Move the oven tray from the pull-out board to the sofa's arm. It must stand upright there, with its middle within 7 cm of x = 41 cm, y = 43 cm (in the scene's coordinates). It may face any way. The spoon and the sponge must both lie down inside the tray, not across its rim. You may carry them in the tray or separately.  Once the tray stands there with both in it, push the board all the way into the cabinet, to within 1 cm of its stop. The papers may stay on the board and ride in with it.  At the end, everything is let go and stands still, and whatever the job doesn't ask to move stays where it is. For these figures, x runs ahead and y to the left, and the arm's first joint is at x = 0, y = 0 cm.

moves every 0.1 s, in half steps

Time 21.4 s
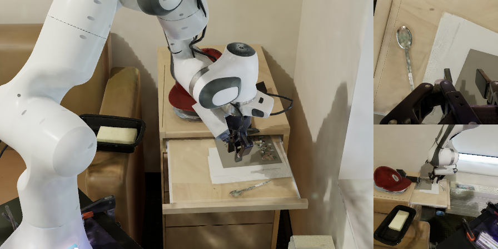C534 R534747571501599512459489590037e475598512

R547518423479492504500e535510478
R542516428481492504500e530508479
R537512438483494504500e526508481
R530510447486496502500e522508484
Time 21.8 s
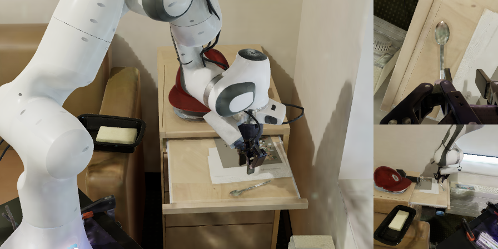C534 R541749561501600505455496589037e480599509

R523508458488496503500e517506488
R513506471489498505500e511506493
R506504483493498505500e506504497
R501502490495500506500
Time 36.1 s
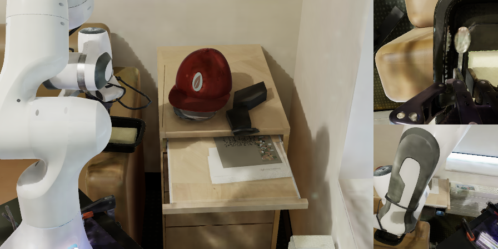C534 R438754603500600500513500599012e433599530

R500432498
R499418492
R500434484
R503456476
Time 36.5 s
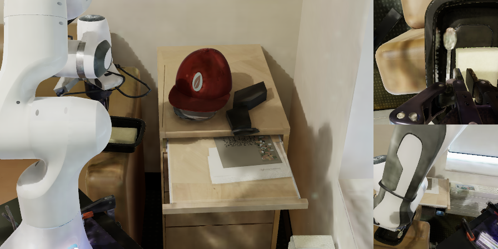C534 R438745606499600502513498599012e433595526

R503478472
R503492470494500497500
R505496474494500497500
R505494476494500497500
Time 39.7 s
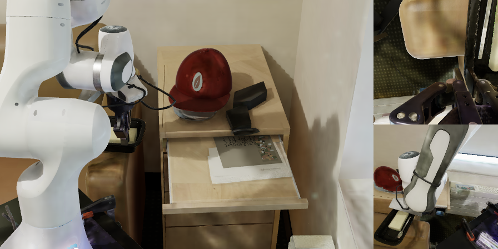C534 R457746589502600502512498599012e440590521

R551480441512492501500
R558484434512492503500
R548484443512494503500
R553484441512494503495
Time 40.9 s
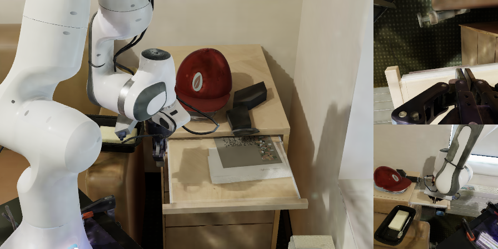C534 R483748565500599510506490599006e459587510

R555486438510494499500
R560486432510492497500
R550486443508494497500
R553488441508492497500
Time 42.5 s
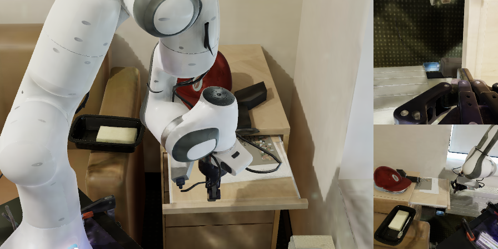C534 R516749530498598520498480598001e484589479

R552540465508492497498
R547544473508494497498
R538566488508494497498
R530582501506496497498
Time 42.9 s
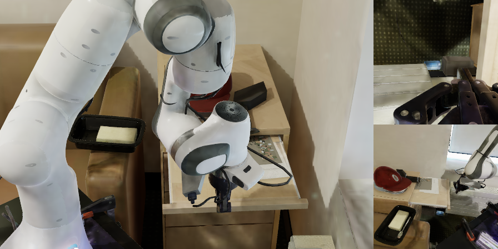C534 R521754526497598522497478598001e490594475

R519572508506496497498
R514562534504496496498
R512546556505496494498
R512526572503496494498
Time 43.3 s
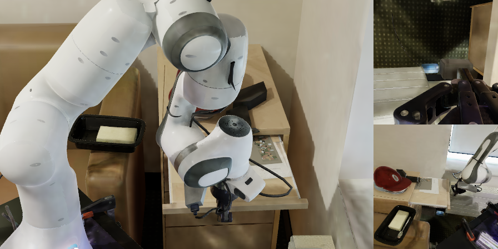C534 R522764529496597523496477597001e497603479

R511514580503498494498
R511504588503502494498
R508502591505502494498
R508500591507502495498
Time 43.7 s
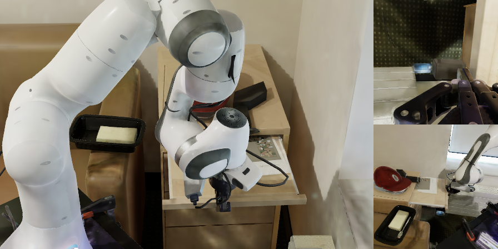C534 R521765541497597524494476597001e497605486

R507500599508502497498
R507500605510504497498
R506500611510504497498
R505500617512504499498
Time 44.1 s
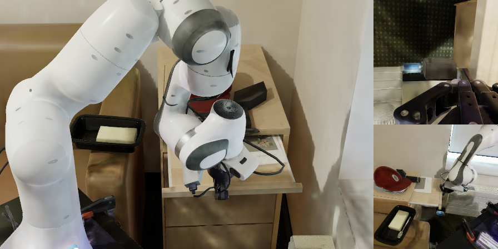C534 R521766553497596527494473596001e497608493

R505498621512504499498
R503498623512504499498
R503498623512502499498
R503498623512502499498
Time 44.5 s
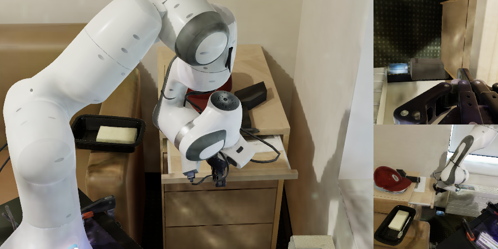C534 R520766568498595531494469595001e496612499

R503498623512502499498
R503498623512504501498
R503498623512504501498
R503498623512504501498
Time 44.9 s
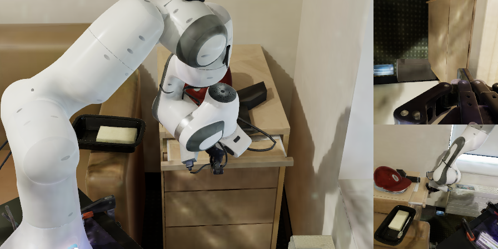C534 R520766581498594534494466594001e496615504

R503498619510504501498
R503498617508502501498
R505498601506502501498
R505498585
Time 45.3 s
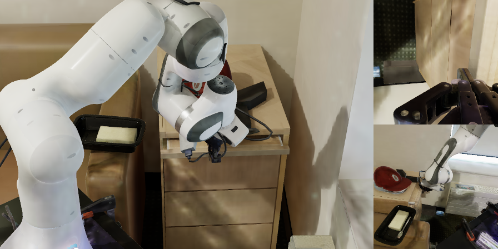C534 R519766597497593538494462592001e494620511

R505498563
R507498547
R508498535
R507498531
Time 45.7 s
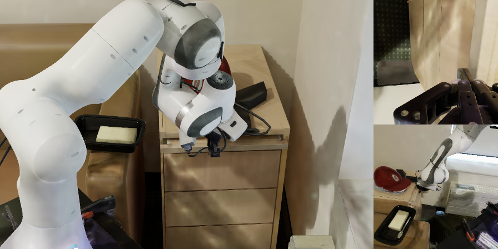C534 R518766603497592538494462592001e492622514

R507498529
R507498531
R506496535
R506494541
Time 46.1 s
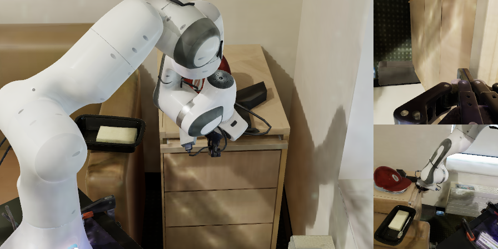C534 R519766603497593537494463593001e492622515

R504494541
R504492541
R505478513506504499498
R505466487506504499498
R506462479506502499498
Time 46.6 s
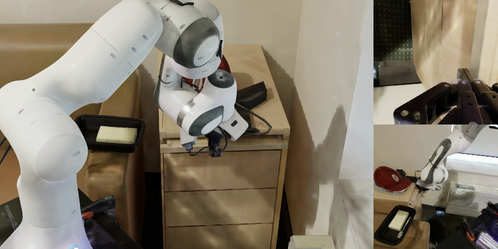C534 R519766603497593537495463593001e492621514

R507442451506502499519
R506424424504502498519
R504396408504500498540
R501374401502498496540
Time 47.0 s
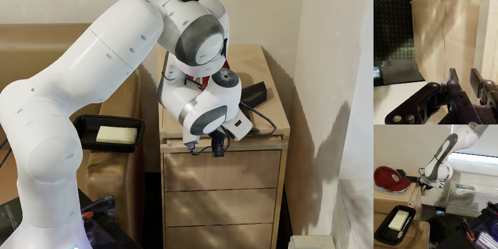C534 R521759596497592538497461592028e494616508

R494394423502496496540
R488424444500496496540
R482456464498496498540
R480478478498496498538
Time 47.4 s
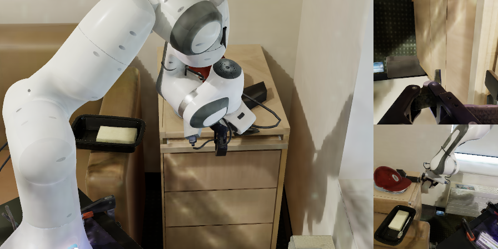C534 R522750589498592539497461592065e492606500

R484484484500496498528
R489484487500498498519
R495484489500498498510
R501484492
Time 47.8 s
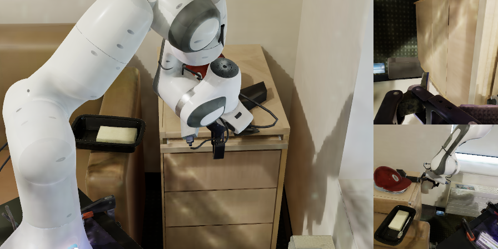C534 R520749588497592538496462592089e491605500

R503490494
R502496498
hold
R502504504
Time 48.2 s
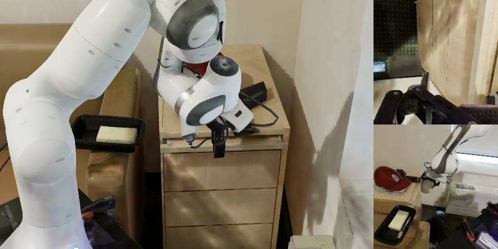C534 R520748587498592538495462592089e491604499

R502504504
R502504504
R502504504
R502504504
R502504504
R502504504
R502504504
R502504504
R502504504
R502504504
R502502504
R502502504
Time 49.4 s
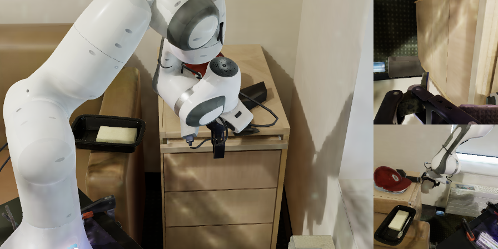C534 R520748587498592539495461592089e491604499

R504500504
hold
hold
hold
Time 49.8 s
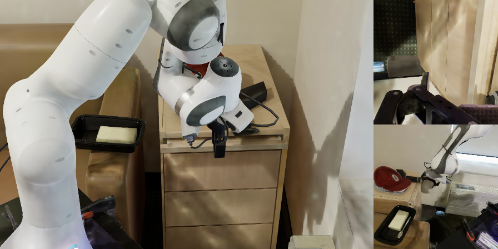C534 R521748588498592539496461592089e491604499

hold
hold
hold
hold
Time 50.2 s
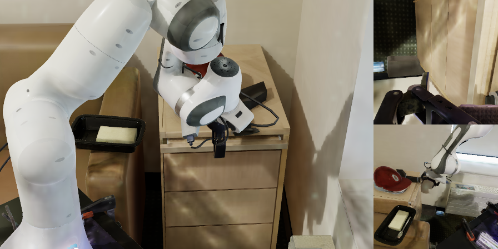C534 R521748588498592539496461592089e491604499

hold
hold
hold
hold
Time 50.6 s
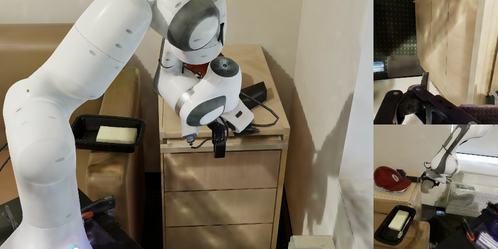C534 R521748588498592539496461592089e491604499

hold
hold
hold
hold
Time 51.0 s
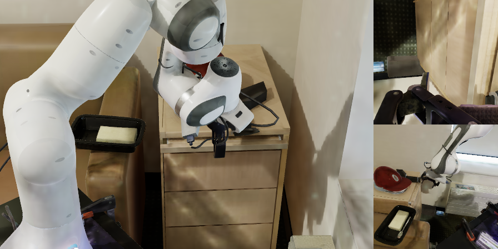C534 R521748588498592539496461592089e491604499

done
